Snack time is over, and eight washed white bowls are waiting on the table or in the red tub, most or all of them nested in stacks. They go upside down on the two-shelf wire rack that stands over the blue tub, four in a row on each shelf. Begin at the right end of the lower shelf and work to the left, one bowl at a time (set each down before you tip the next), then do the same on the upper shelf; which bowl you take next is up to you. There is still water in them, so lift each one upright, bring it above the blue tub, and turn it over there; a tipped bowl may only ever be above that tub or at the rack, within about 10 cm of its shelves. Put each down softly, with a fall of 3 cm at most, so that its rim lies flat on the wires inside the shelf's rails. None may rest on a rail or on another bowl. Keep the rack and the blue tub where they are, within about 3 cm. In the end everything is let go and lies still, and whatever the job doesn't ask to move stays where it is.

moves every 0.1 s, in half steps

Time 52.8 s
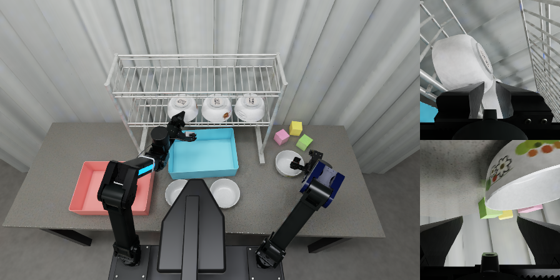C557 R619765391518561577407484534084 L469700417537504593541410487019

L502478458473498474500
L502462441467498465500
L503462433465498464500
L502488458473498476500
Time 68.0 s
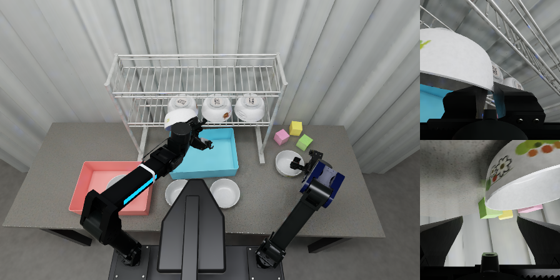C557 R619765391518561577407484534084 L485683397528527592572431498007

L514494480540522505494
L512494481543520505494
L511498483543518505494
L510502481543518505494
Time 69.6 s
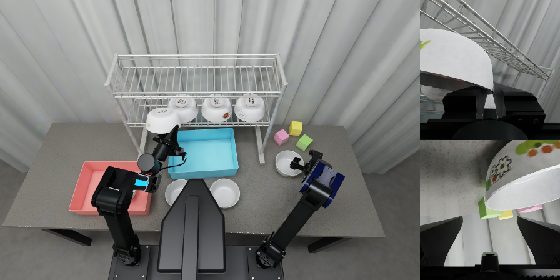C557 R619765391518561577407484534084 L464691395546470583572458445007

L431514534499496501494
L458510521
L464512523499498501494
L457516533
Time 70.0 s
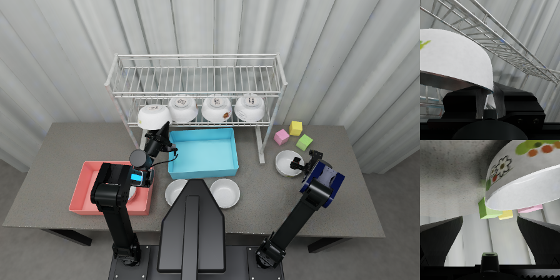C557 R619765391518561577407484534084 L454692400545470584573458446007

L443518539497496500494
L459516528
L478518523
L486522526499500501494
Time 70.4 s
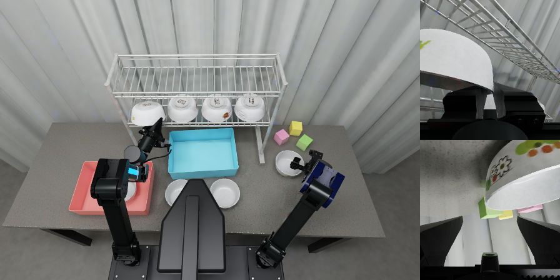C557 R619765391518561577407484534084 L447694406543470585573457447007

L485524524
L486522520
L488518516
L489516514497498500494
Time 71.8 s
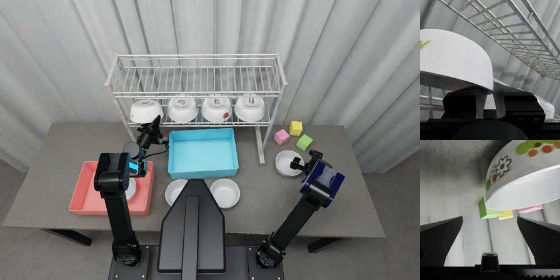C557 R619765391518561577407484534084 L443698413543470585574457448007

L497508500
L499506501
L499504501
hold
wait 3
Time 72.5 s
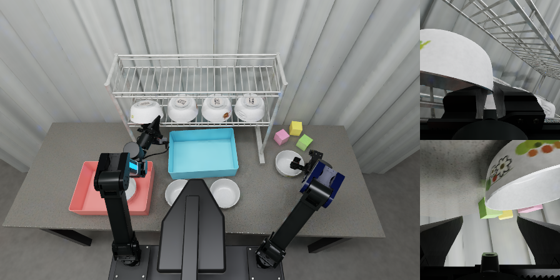C557 R619765391518561577407484534084 L443699413543471586574456448007

R497530503501500501460 L500502500499498501514
R494560509501500501460 L500504500499498501513
R493556507499500501460 L500504500500500500509
R496520507500500500460 L501516490497500500500
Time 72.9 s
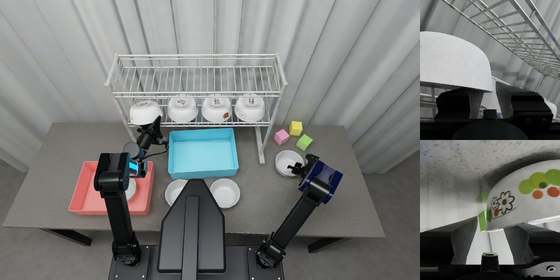C557 R617774391517562577408483534030 L443700413542471586574457449019

R503494508504500499463 L501528482496500501500
R503494503503502497479 L502530472492500503500
R500498500501500499494 L504528465492502506500
R501498501501500499494 L502532463490502507500
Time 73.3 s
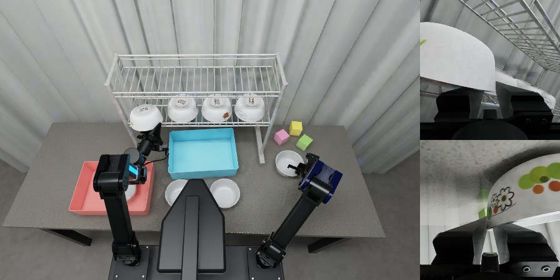C557 R618773392518561577408484534008 L443705407542477588575455452019

R499498501501500501494 L502538463487502507500
L486528454483500495500
L468516444477500481500
L471506458483500480500
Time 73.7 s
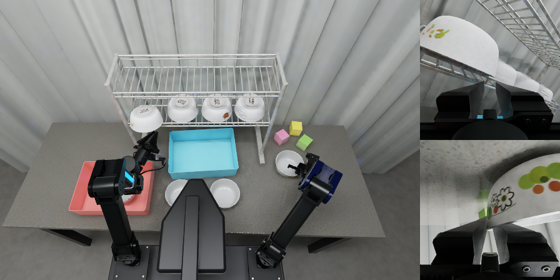C557 R618773392518561577408484534008 L438709398540484590574448458019

R499478501 L468498461480500478500
R499460501 L461494454474500472500
R499462501 L467494465480500478500
R483446483500496500494 L483482486477500475500
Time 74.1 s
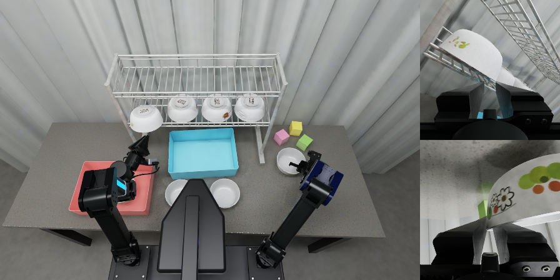C557 R618767391518560578408483535008 L431706392535488593567434466019

R463432461496494501494 L489464497471500469500
R455428460497490500494 L490470519470500468500
R454440464500490500494 L492498540470498471500
R450460463496490501494 L498514545470498474500
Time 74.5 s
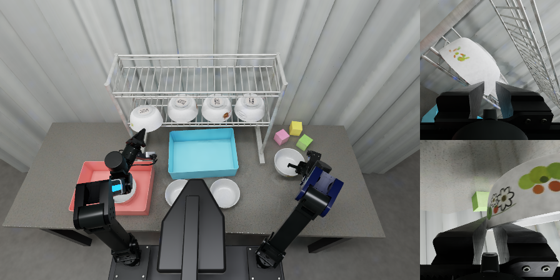C557 R610755384515561578406484531008 L429700396533496594556420477019

R446460467497490500494 L502512549473498474500
R444454471500488500494 L501508554476498474500
R446456473499488501494 L501512554476498474500
R443456476499490501494 L502512549483500483500
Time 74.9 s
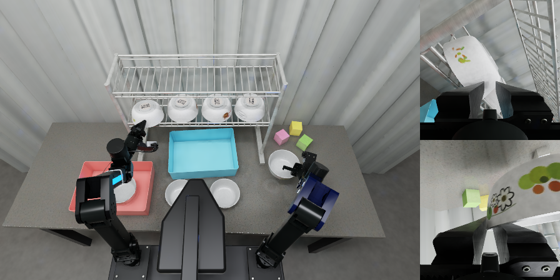C557 R600746378510562578405484526008 L429700407531503595544411488019

R436458480499490501494 L504512551489502492500
R439460483499490501494 L504512548493502496500
R442460488499492501494 L505510538496502496500
R441460495497494500494 L506508528
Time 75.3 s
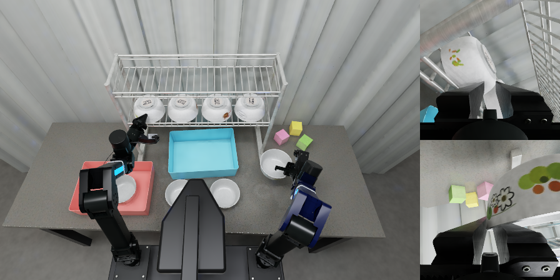C557 R588738376505561579403484519008 L428701415531504595543410490019

R439460500499494501494 L506506523
R441462504499496501494 L506504514
R441460507499496501494 L506506506
R444460509 L506506503
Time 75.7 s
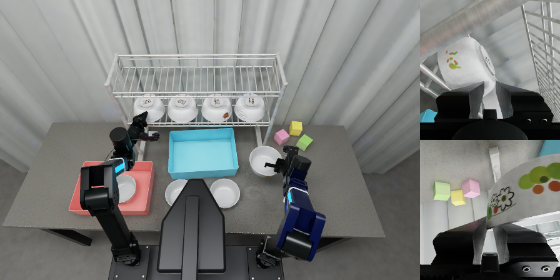C557 R576731377501562578402483514008 L429700418531504595543410489019

R447454515500498500494 L504496487488500489500
R449454518500498500494 L504486473483498480500
R454458516501498501494 L505482469483498478500
R469468512 L505492477484500482500
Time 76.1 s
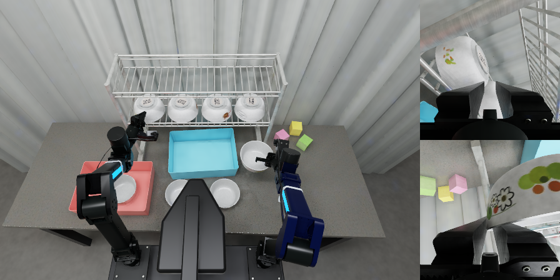C557 R566725380498562578402482511008 L428696413530507595535406496019

R476474510500500500494 L504498479483500483500
R482474510 L504494476484500485500
R483474509 L502492477487500485500
R487478507503500500494 L500496480490500487500
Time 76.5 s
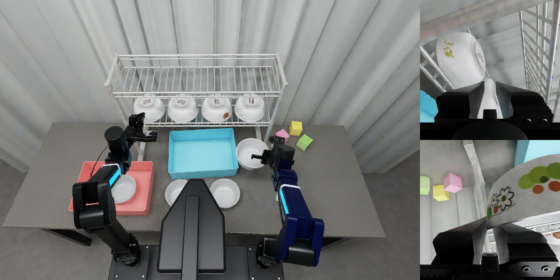C557 R562723381497563578402482510008 L428694410529510595528404502019

R490480507 L501500484488500489500
R492478509 L504498484490502490500
R492478509 L504498484490502490500
R492480509 L504498484493502490500
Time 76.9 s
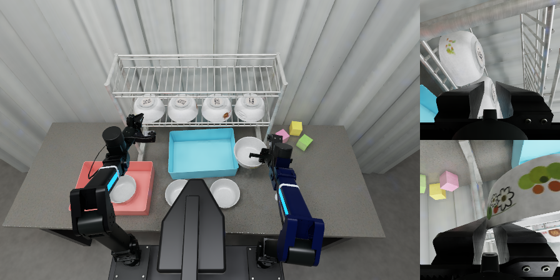C557 R559721382496562578402482510008 L428692407529513595524403506019

R492482506 L505500486491502492500
R496484504 L506502491493502493500
R501486504 L504504496494504494500
R504486504 L504504499496504496500
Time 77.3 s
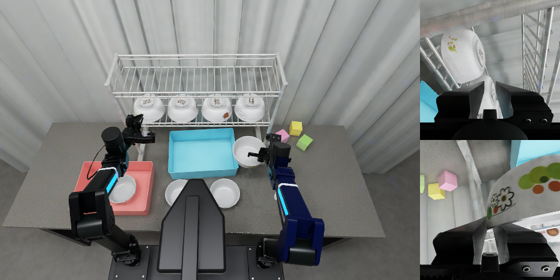C557 R558720383496563578402482510008 L428692406529514595522403508019

R503488503 L506502497
R503488503 L507502498
R503488503 L507502498
R503490503 L504500499
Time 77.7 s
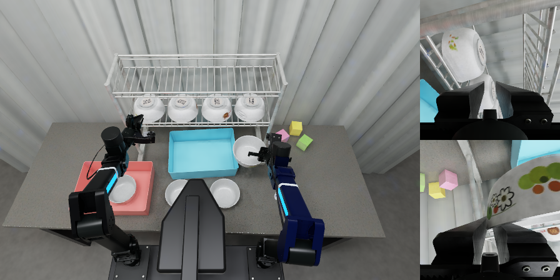C557 R558719383497562578402482510008 L428692406530515594521403509019

R501494501
hold
hold
hold
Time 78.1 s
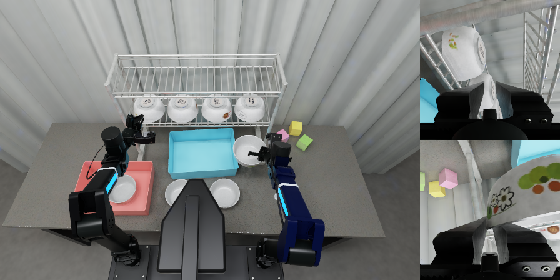C557 R559719383497562579402482510008 L429692406531515594521403509019

hold
hold
R475484509500498500494 L493508490494498494540
R452468518501496501494 L484516479488496489540
R461476515 L487518482490496490540
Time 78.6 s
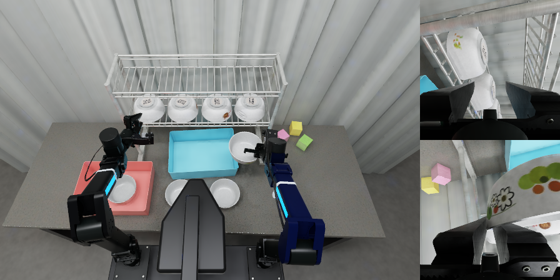C557 R553714385495560580402482508008 L427693404530517594517402512058

R465482513499498501494 L486524480487496487531
R455478518 L481528473483496483519
R438466524501496501494 L475532468480496481507
R461480515 L485524478486498486500
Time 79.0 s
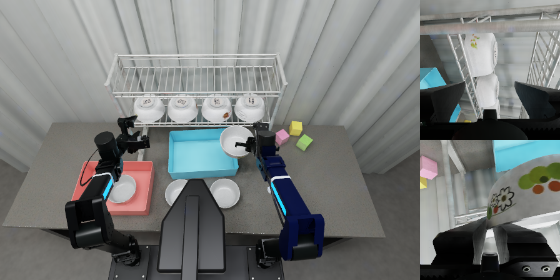C557 R543709389493560580402481505008 L423697399529523593507403522083

R463484512 L487526479486498486500
R454476516499500499494 L483528472483496483500
R440466522501496501494 L477534466480494481500
R462480516 L485526478484496485500
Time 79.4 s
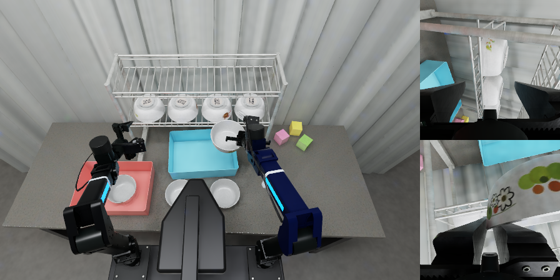C557 R534703393491559581402481503008 L419701394529529591497405531083

R463484515 L486526480484498485500
R452478518500500500494 L481530476483496483500
R438468521 L477534472480496481500
R462480513 L487526479486498486500
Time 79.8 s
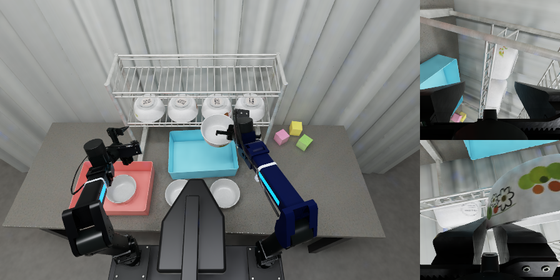C557 R524697396489558581402480501008 L415706390529535589486410540083

R465482513501502499494 L487526479487498485500
R454478516501500499494 L484530476484496482500
R437468519504498501494 L478536473481494479500
R459480513 L487528482484498485500
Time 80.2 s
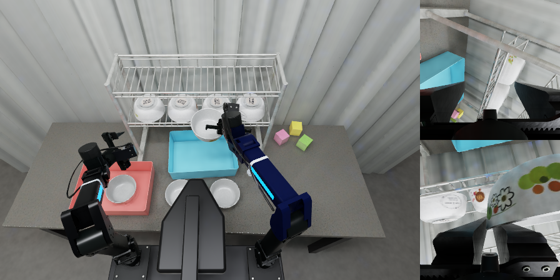C557 R514691399487555582402479499008 L411711386530540586476416548083

R465482513503502500494 L487530482484498485500
R455478518503502497494 L483532480484496482500
R438468518506498500494 L478536479481494479500
R459482511 L488526486487498485500
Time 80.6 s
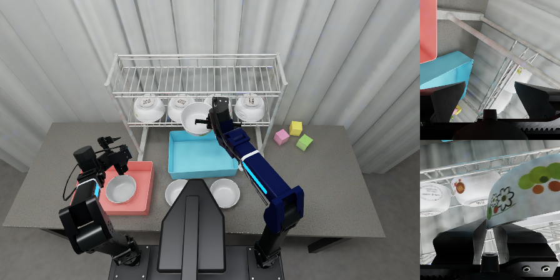C557 R504686402486552584402479497008 L407717383531546583465424555083

R463484512503502497494 L483534483484496482500
R452478515504502499494 L473546479477494475500
R461486509 L480538483483496480500
R487500504506482465494 L483540483481496479500
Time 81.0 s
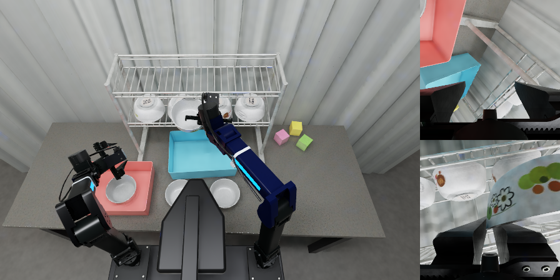C557 R496681404485550585402481494008 L402724380534551579454436561083

R507508504512464428494 L477546483480494475500
R506508503515448401494 L470558479475492471500
R504508504518440389494 L476556482475494471500
R503508503519438385494 L480550483478494473500
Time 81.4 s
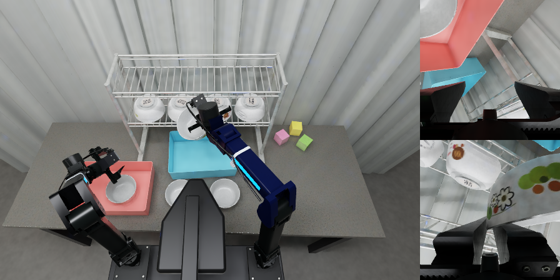C557 R497681404486550585415538463008 L396734377538557573441454566083

R501506504519436385494 L483548483480494475500
R501506504519436385494 L484544485481494476500
R500508503518436384494 L484540488483496478500
R500508503518436384494 L488536489487496479500
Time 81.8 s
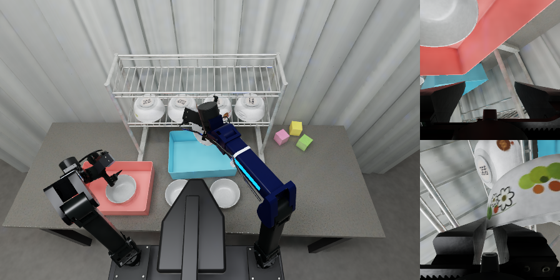C557 R497681404486550585480583448008 L391742375542560568433471568083

R500508503518436384494 L491534489488496480500
R499508501518438389494 L493532490487496482500
R499508501517442396494 L493530490488496483500
R493486487521460432494 L494528489488498483500
